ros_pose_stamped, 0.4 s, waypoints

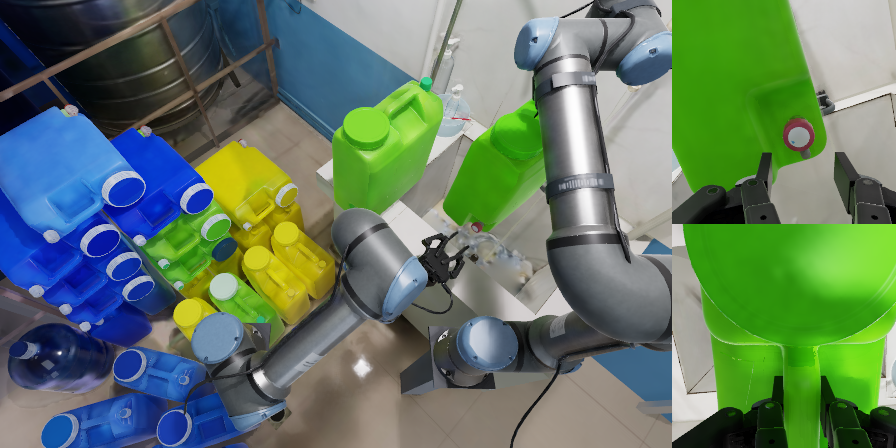R 471 -441 418, 0 -1 -100, 77 64 0, 23. L 302 -314 96, 64 -77 0, -73 -61 -30, 45. Camera -165 23 1082, 46 2 -89, 2 -100 -1
right_pose: {position: {x: 0.4714, y: -0.4414, z: 0.4177}, orientation: {x: 0.425, y: 0.905, z: -0.003, w: 0.002}}
right_gripper: {position: 0.0234}
left_pose: {position: {x: 0.3015, y: -0.3136, z: 0.0963}, orientation: {x: 0.590, y: -0.392, z: 0.677, w: 0.198}}
left_gripper: {position: 0.0448}

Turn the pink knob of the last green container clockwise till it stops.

right_pose: {position: {x: 0.4550, y: -0.4262, z: 0.4175}, orientation: {x: 0.602, y: 0.798, z: -0.004, w: 0.000}}
right_gripper: {position: 0.0000}
left_pose: {position: {x: 0.2430, y: -0.2466, z: 0.0953}, orientation: {x: 0.589, y: -0.392, z: 0.678, w: 0.199}}
left_gripper: {position: 0.0450}
